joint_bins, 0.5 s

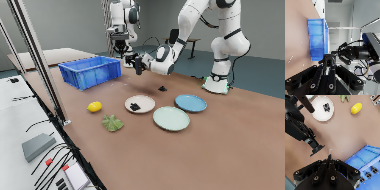R joints 74 18 -35 -101 12 115 -19, 454 -94 262, -1 0 -100, 82 -57 -1, 2. L joints -31 24 -5 -125 -120 109 63, 433 -16 246, 2 -100 0, 0 0 100, 18. Camera 1082 696 479, -64 -59 -49, -67 74 0

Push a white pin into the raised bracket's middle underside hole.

129 128 128 127 127 129 132 0 128 128 128 128 128 128 128 0
